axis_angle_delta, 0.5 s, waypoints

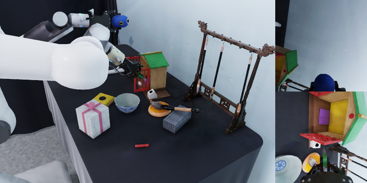R 579 -25 142, 69 5 -72, 72 -4 69, 9. L 564 173 334, 99 -9 -12, 14 31 94, 56. Camera 178 -813 621, 38 75 -54, 90 -45 0

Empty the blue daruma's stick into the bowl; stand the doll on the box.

right position: 1.0 -0.3 -2.2; rotation: -0.23 0.82 -0.52 8.3; gripper: 0.0
left position: 0.0 0.0 0.0; rotation: 0.42 -0.03 0.91 0.1; gripper: 4.7
